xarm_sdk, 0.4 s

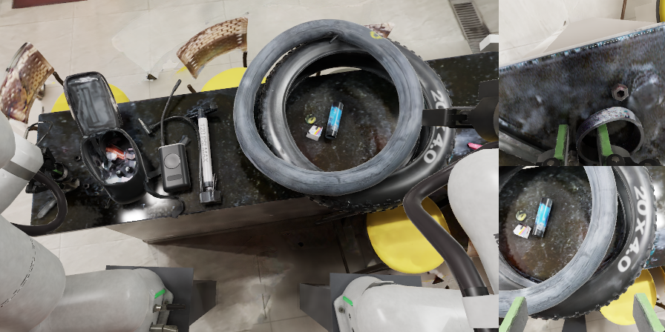R 350 -353 396, 46 -1 -89, 3 -100 2, 91. L 320 605 17, 0 1 -100, 100 -2 0, 29. Camera 65 -4 923, 32 3 -95, 3 -100 -2
right.set_servo_cartesian([349.5, -352.9, 395.7, 178.7, -27.5, 2.2])
right.set_gripper_position(850)
left.set_servo_cartesian([319.7, 604.5, 17.4, 179.8, -0.5, 88.7])
left.set_gripper_position(271)

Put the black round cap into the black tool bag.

left.set_servo_cartesian([317.7, 603.5, 17.4, 180.0, -0.4, 88.9])
left.set_gripper_position(274)
